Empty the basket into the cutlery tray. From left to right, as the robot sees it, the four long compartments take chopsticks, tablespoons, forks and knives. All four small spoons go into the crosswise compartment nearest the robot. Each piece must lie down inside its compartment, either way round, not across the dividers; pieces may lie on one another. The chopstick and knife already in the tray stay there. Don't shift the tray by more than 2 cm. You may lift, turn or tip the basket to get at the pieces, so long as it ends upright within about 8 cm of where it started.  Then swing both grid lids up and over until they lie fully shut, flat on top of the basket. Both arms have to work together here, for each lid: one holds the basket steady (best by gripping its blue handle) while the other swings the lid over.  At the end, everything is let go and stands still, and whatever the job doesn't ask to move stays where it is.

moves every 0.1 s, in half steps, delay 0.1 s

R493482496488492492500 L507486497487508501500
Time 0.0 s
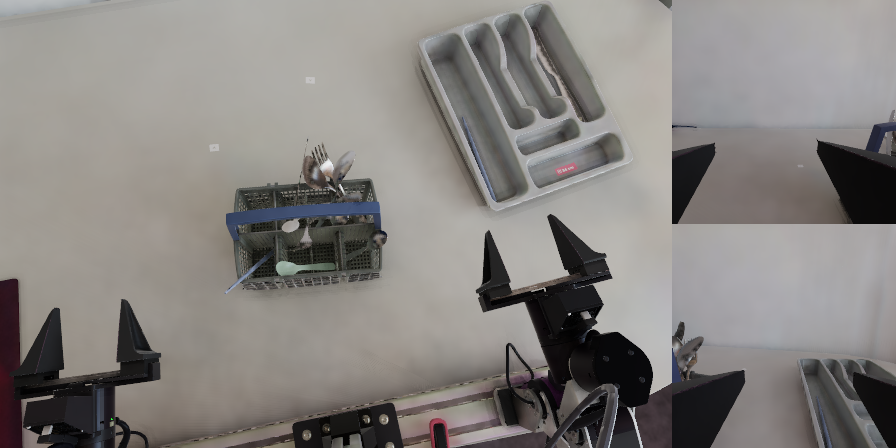C575 R561642283478505597597495523087 L423638258488503599599498512087

R487468494475484484500 L513472494473516504500
R483452496473482480500 L514458497471520508500
R478452498474480478500 L518458502473522509500
R468458498474476478500 L524470511473524509500
R463462502475476479500 L533474515476528508500
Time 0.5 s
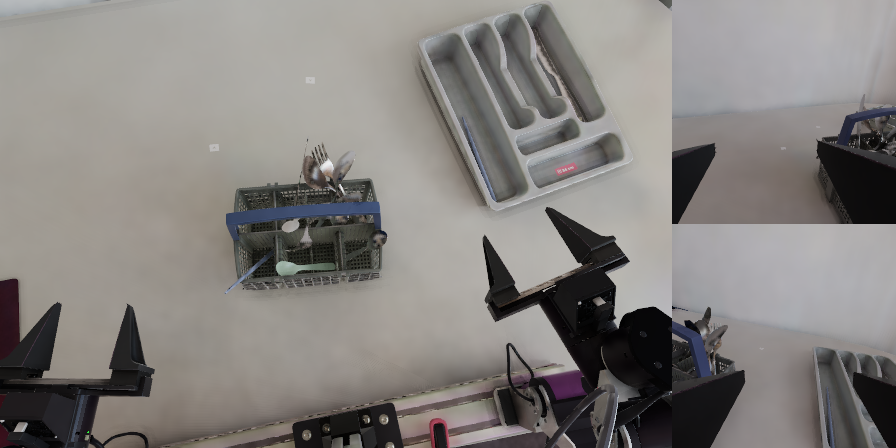C575 R556633281465529589590484541087 L429631257506523597600505493087

R455466504478472479500 L542480520477532509500
R450470503478470479500 L546482520478534508500
R447472504480470480500 L550486523478534508500
R444474506483468479500 L551488524480534509500
R441478507483468479500 L551488524480536509500
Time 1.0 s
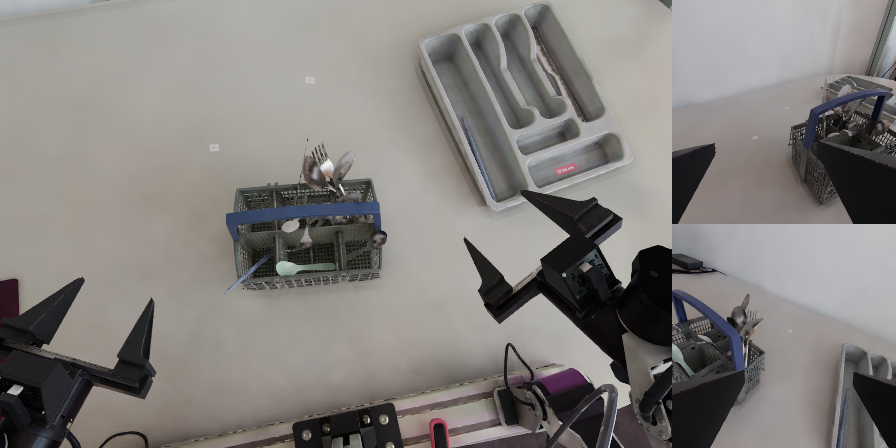C575 R545625281452550573573475564087 L439627262528540587594509466087

R441480507481468478500 L552488522477536509500
R440482509481468478500 L550488523477534509500
R441484510481468478500 L550486523477534509500
R441488510481468478500 L548488522477534509500
R440490511481470478500 L548486522477534509500
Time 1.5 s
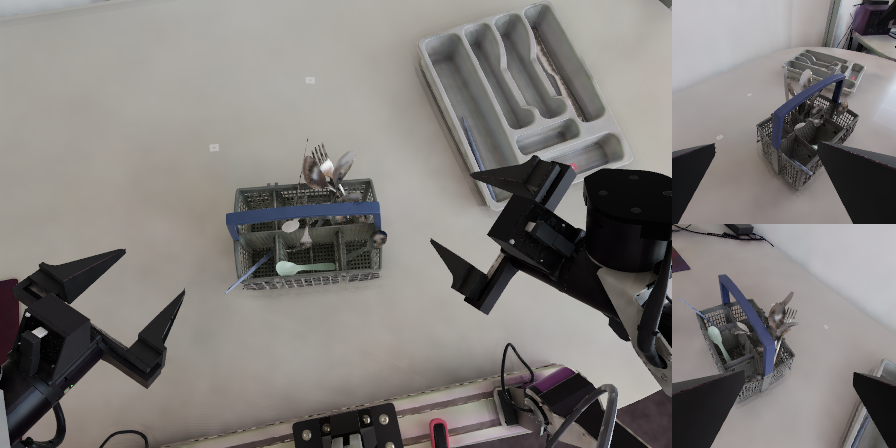C575 R533621282447568550547474584087 L450624266546557568579508440087

R437492512483470479500 L549486520477534509500
R437494512484468477500 L549484520480536509500
R437496512482468476500 L549484520480536509500
R437498512481468478500 L548486522480534509500
R439498513483472482500 L532492516487522506500
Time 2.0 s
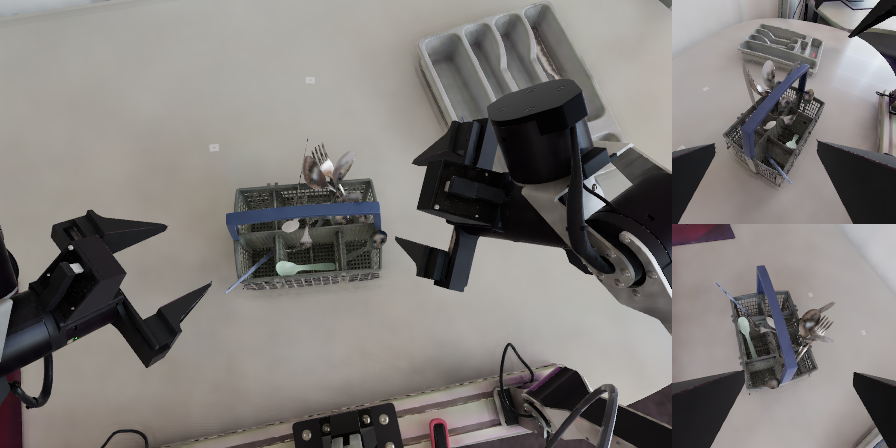C575 R519618284451583526517480596087 L460620270557570543559502419087

R449500512486476484500 L515498510494510501500
R457500511490480486500 L506500502
R474502507493490493500 L504500498
R478502505494490494500 L504498498
R480502501493488493500 L504498498
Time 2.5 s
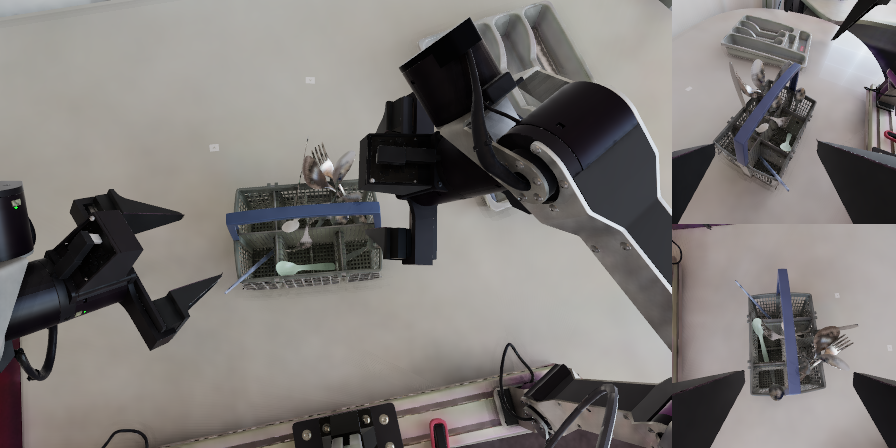C575 R512618286457589514501485599087 L462620272558572539556499417087

R477500502494490494500 L504498498
R481504504494492494500
R483504504494492494500
R482504505494492494500
R481504504494492494500
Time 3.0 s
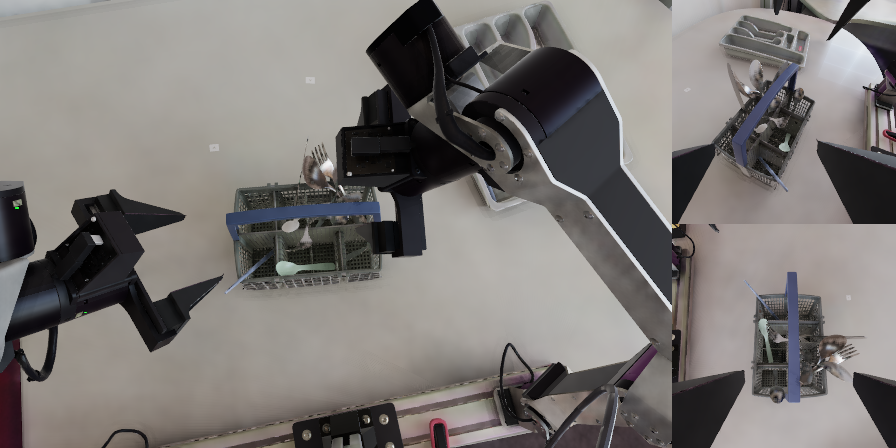C575 R508617287460591507492489599087 L462620271558572538556500417087

R486504503498494496500
R493504500
hold
hold
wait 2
R487530499495502497477
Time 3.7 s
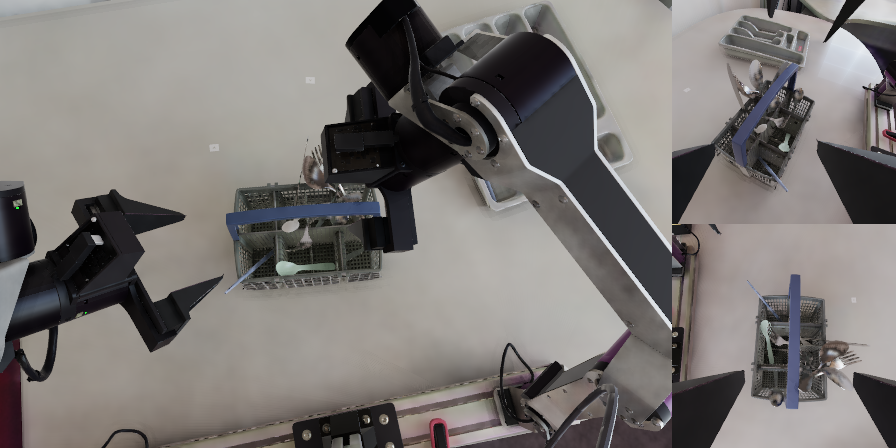C575 R506617287461592505489490599087 L462620271558572538556500417087

R474556500491502492477
R477558499492502490487
R476564501492502490475
R474568500492504490476
R478556498494502491487
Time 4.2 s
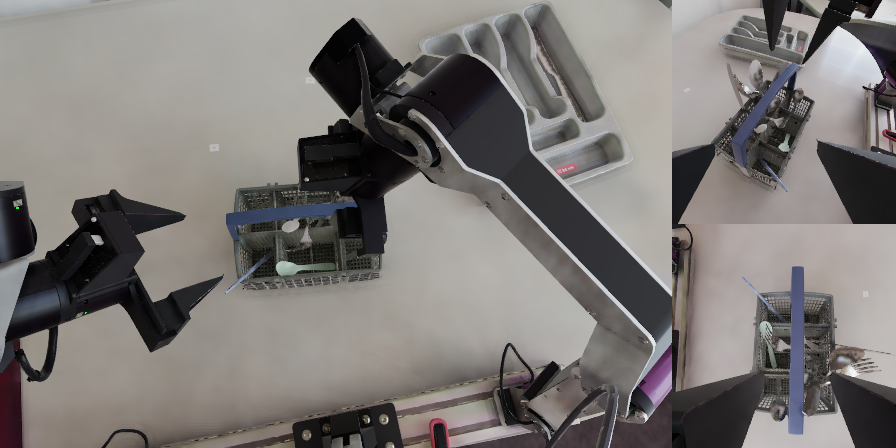C575 R500628287466594502491495599043 L462620271558572538555500417087

R482552498494500494493
R484548502496502495495
R488546500
R489546498
R496530500
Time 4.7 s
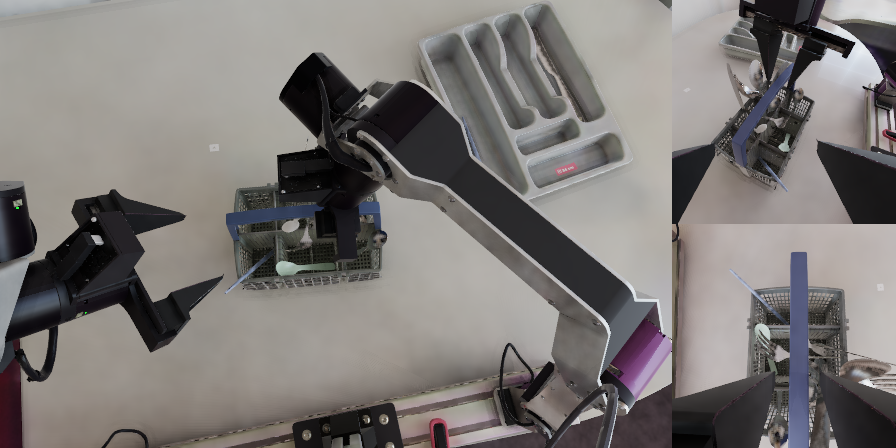C575 R495639287468595499491498600037 L462620271558572538555500417087

R500514500
R502506501500502500463
R502504501500502500463
R502504501500502500478
R503504499498500499485
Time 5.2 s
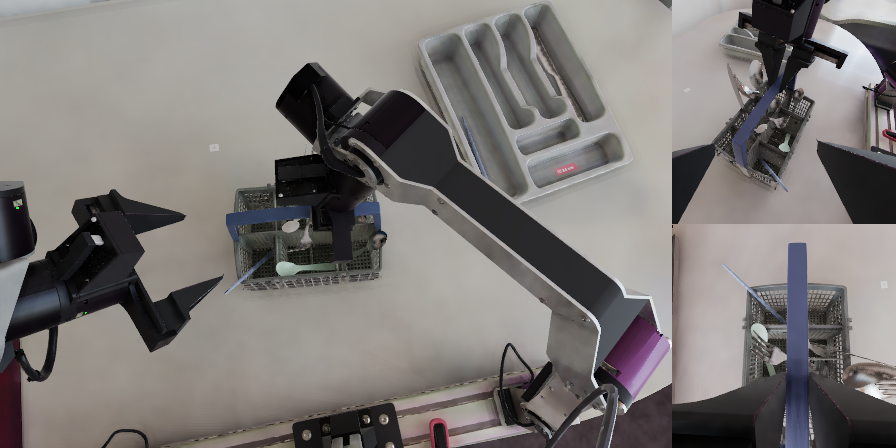C575 R495640287469595500491497600016 L462620271558572538555500417087

R503504499498500499485
R503502499498500499485
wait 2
R508486498500502500490
R514472497
R532468495498516499490
R543464499503528502490
R551466502507534504490
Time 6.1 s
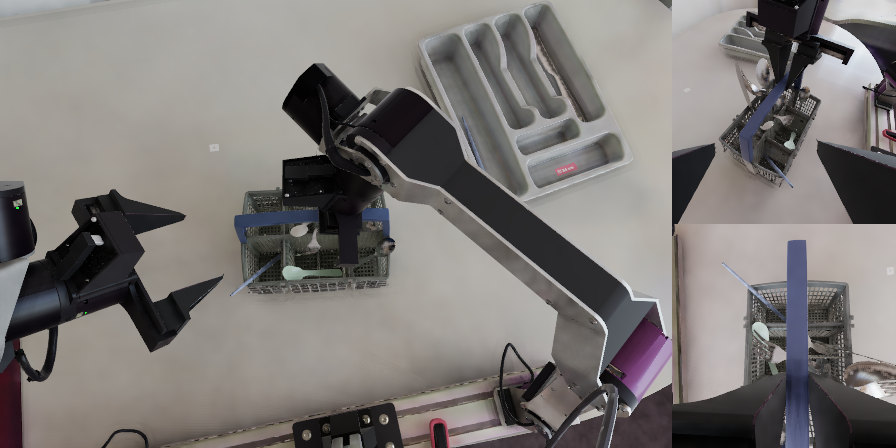C575 R501639284473596498501502600016 L462620271558572538555500417087

R556470503510536507490
R553474503509538508490
R552476500509538508490
R554476501509538508490
R553476503510538507490
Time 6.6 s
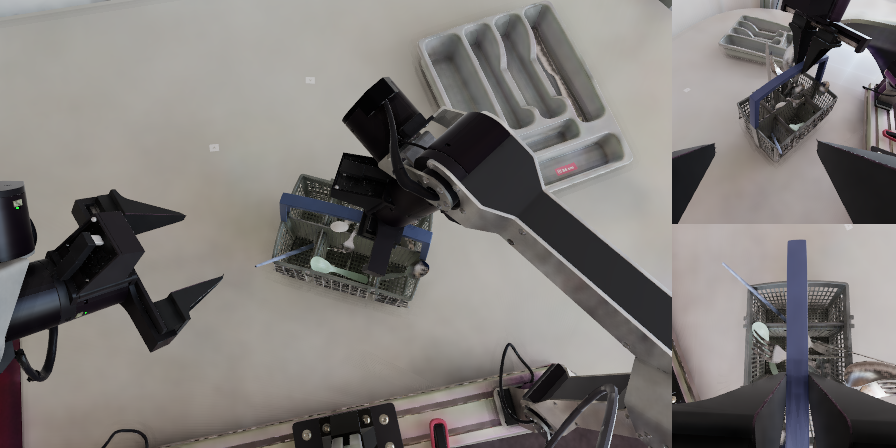C575 R515639282475597507534502594016 L462620271558572538555500417087

R549478505510536507490
R539480506512528508490
R529480507512522508490
R513478509510512507490
R508486510510506507490
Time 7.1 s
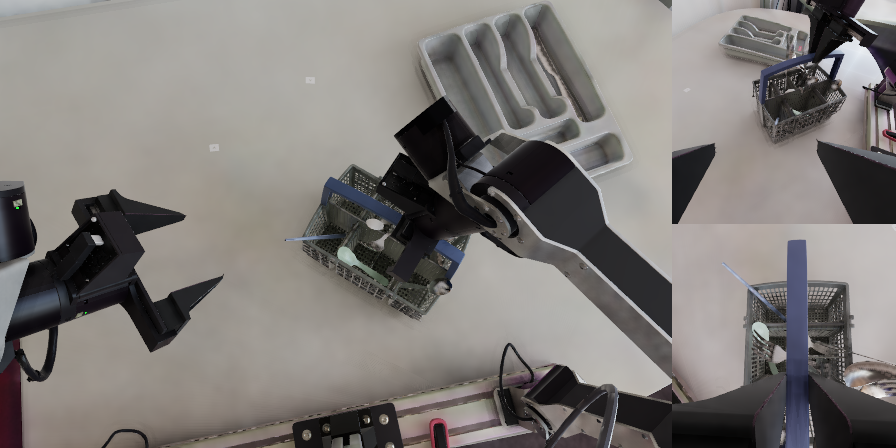C575 R524639281478597513554501584016 L462620271558572538555500417087

R505492510509506508490
R505494510507506507490
R505494510508504505490
R501492510508504505490
R501496510507502504490
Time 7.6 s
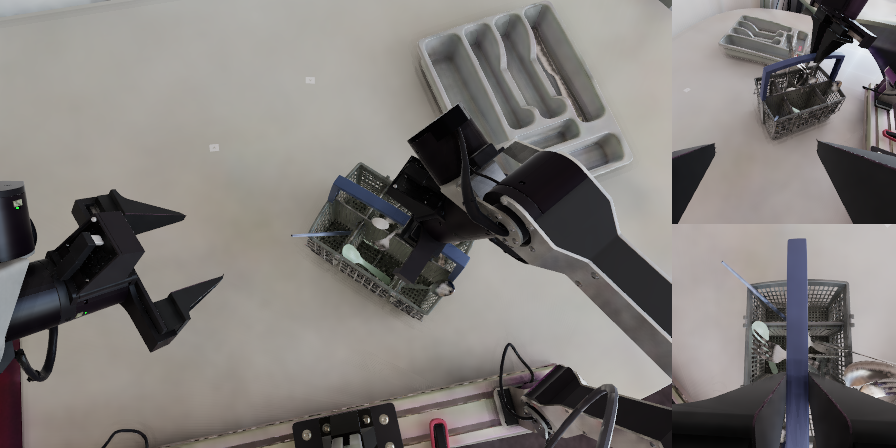C575 R526640281477596516556500583016 L462620271558572538555500417087

R500502512507502504490
R500504512505502503490
R501504510
R501502510
R501502510
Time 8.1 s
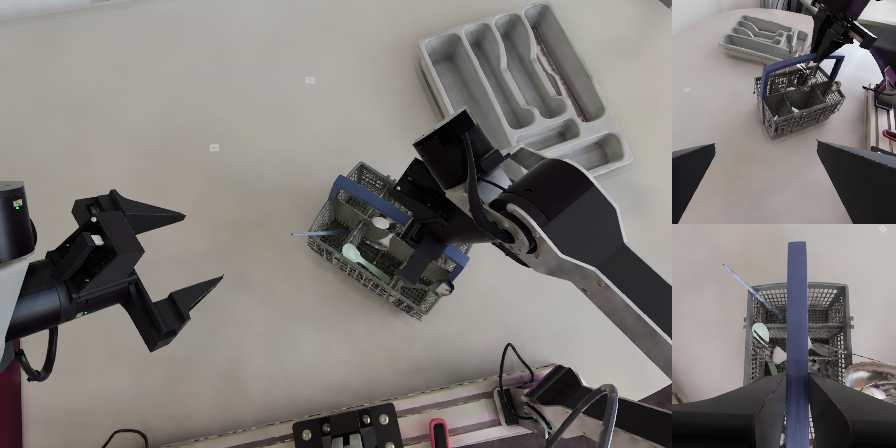C575 R526640281475595517556500583016 L462620271558572538555500417087

R501502510
R501502510
R502502508
R501502506
R501502506
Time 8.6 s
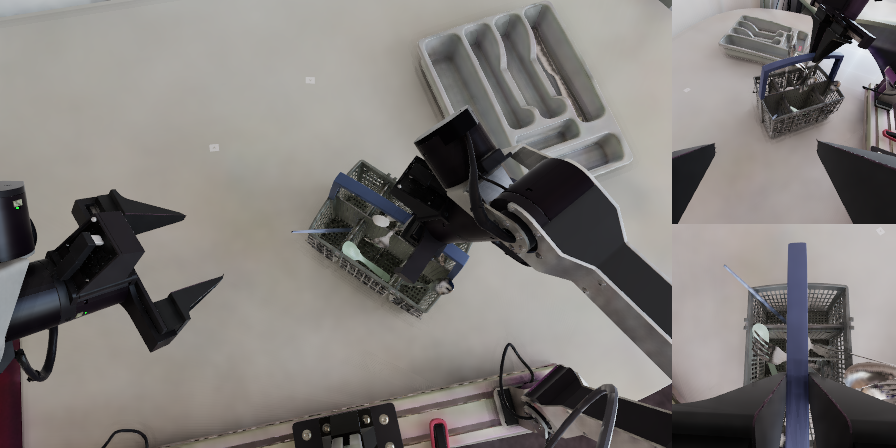C575 R526640282475595518557500582016 L462620271558572538555500417087

R501502503
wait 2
R501500503501500498525
R501500503501500498525
R498500499500500500520
R497496493
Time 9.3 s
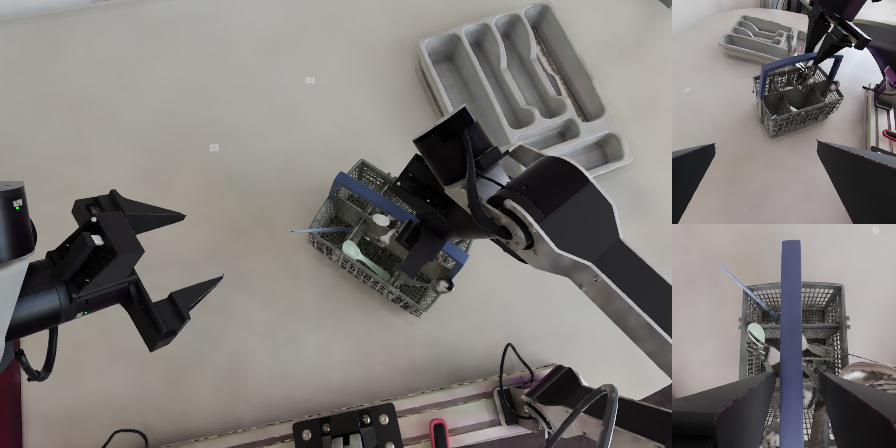C575 R526641283476595519558498582039 L462620271558572538555500417087

R496494495
R498496496
R499496497
R514460490494506506500
R525424483486514510500
R530422491481522514500
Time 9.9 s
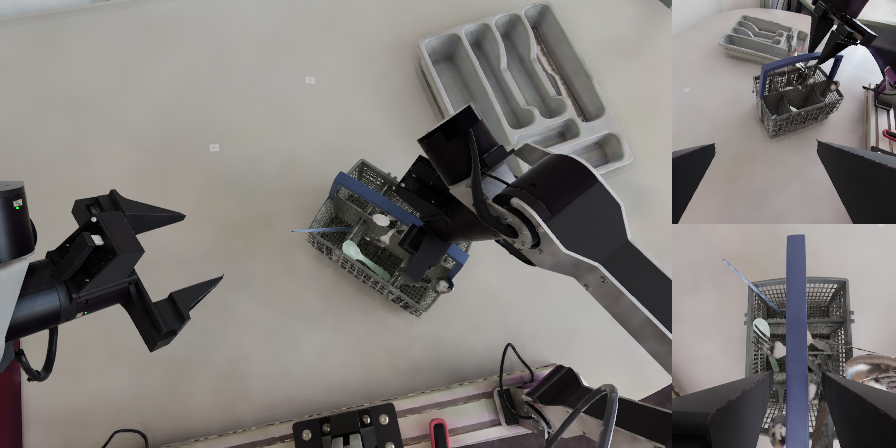C575 R529636280475596514560504580040 L462620271558572538555500417087

R525442497479524517500
R524470499476526515495
R523484501474526514495
R521492501472526513490
R521496501472526513493
